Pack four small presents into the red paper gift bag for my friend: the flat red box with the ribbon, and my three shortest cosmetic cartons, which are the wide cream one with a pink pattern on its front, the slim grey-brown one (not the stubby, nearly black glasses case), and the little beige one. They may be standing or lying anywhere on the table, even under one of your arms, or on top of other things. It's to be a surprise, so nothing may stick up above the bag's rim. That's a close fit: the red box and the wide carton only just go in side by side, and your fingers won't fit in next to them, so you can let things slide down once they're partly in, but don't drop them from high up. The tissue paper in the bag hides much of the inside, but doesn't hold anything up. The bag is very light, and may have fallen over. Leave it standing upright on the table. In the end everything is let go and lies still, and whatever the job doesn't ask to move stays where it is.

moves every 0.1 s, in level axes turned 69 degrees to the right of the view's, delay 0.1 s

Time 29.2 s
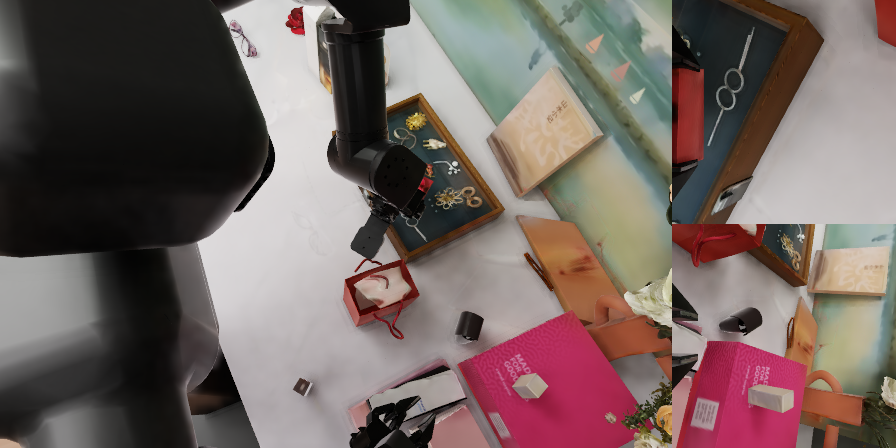C572 R568621278472553580594500533025e631540183 L474645315479594528420500440065e436527284

L517435492492495483490
L519431492492494480490
L520431492492494480490
L521440489490494477490
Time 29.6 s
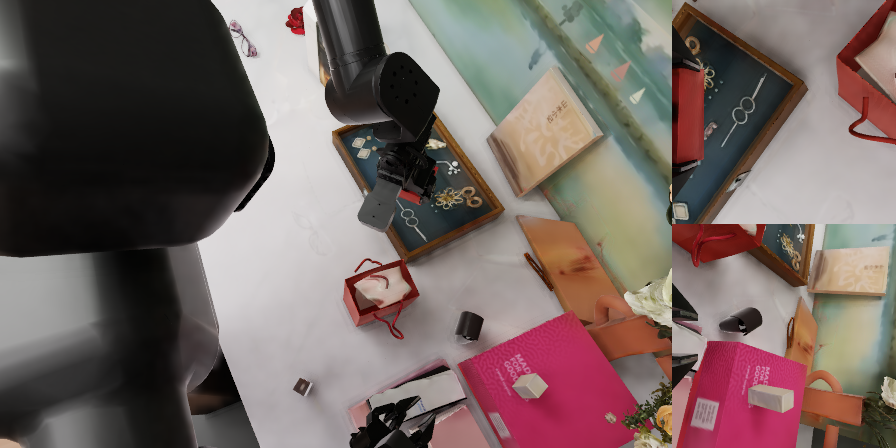C572 R568621278472553580594500533025e631540183 L480620310503599513428511432065e417515277

L524448488489493474490
L522464487488491474490
L523474487489492474490
L521486484487492474490
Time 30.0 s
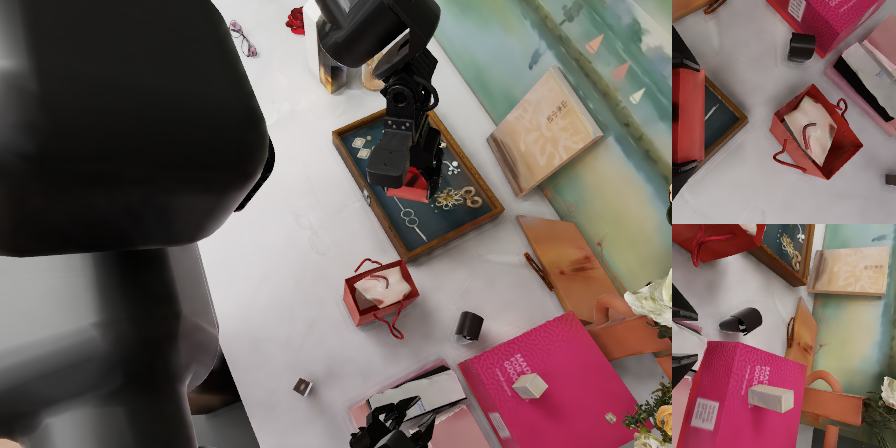C572 R568621278472553580594500533025e631540183 L490604304540592498443523421065e401515267

L520492485487491474490
L520497484487491475490
L520500483486492475490
L520502483486492475490
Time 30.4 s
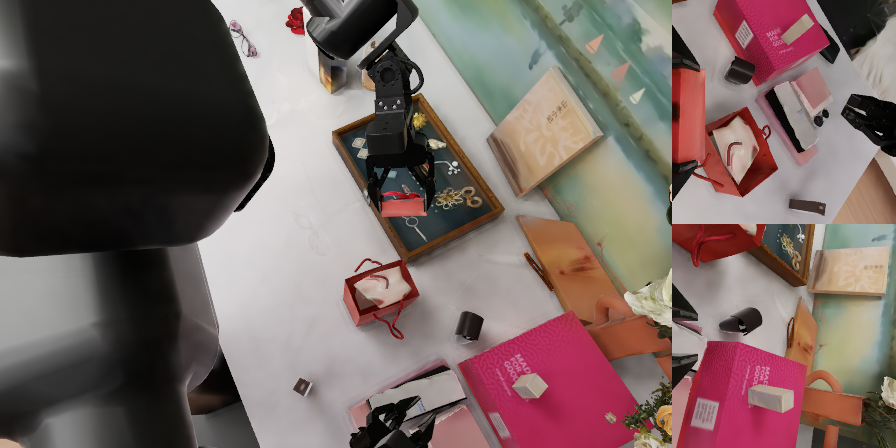C572 R568621278472553580594500533025e631540183 L500601297572568489463524410065e395526261

L518505484486491475490
L518507483486492475490
L518510483486492475490
L519514482486492475490
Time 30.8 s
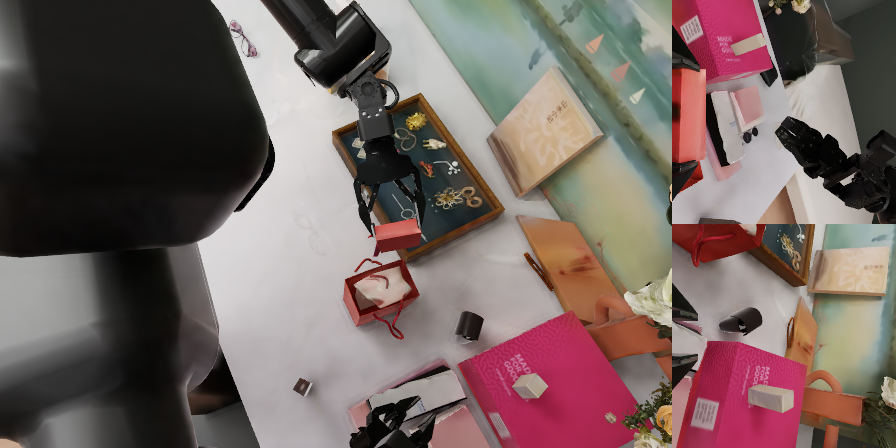C572 R568621278472553580594500533025e631540183 L507602291594533489483516403065e396541258

L519518482486492476490
L515519485488494481490
L513516487491495484490
L509509493495496489490
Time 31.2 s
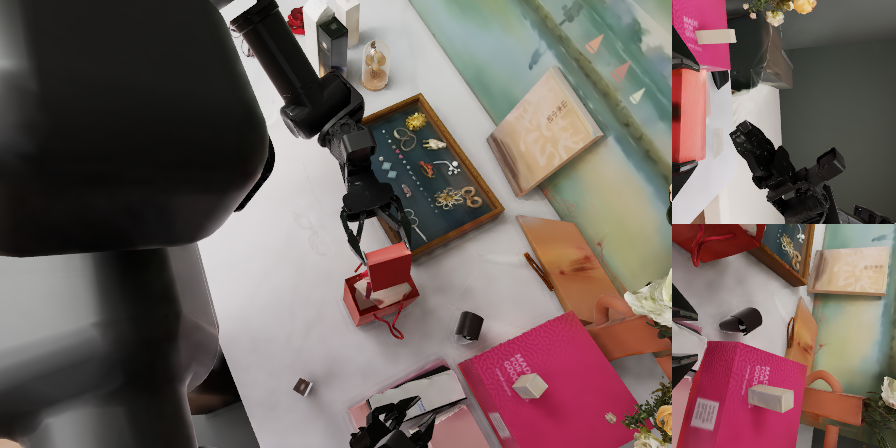C572 R568621278472553580594500533025e631540183 L514608285600502496496503400065e402557256

L506507494496498494490
L503500500498499496490
L502498500
L501498501
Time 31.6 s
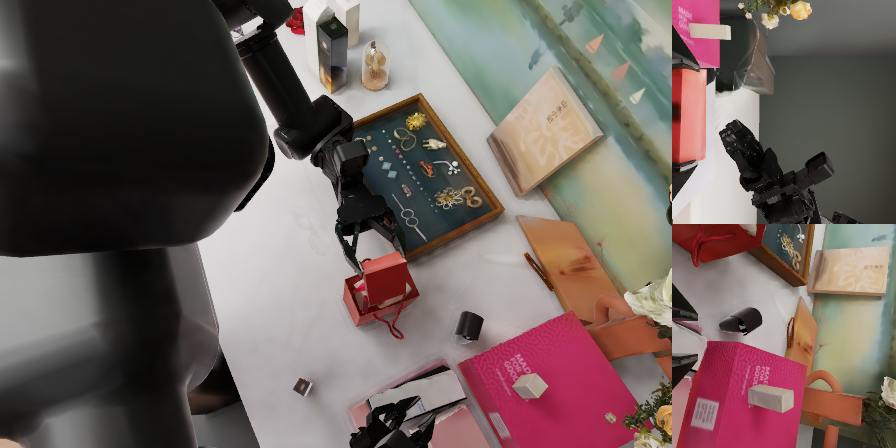C572 R568621278472553580594500533025e631540183 L515611283600497498498499400065e406563255

L501497501
L502497501
L502497501
L501498500
hold
